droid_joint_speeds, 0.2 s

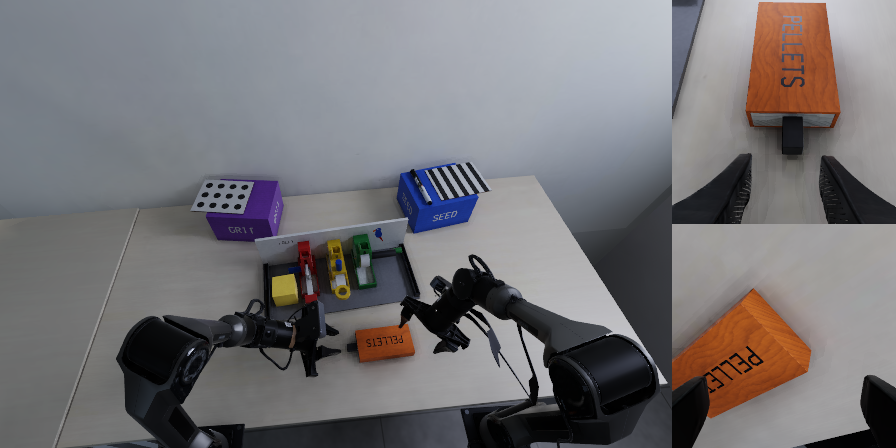R joints 15 87 -40 27 52 34, 202 -172 77, -8 33 -94, -61 -76 -21, 89. L joints -27 103 -30 81 -44 -30, 205 35 55, 5 -77 -64, -100 -6 -1, 41. Camera -77 17 874, 62 -1 -79, -6 -100 -3

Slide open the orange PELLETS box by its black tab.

[-0.22, 0.03, 0.11, 0.38, -0.02, 0.67, 0.04, 0.00, -0.01, 0.00, 0.01, 0.00, -0.01, 0.58]
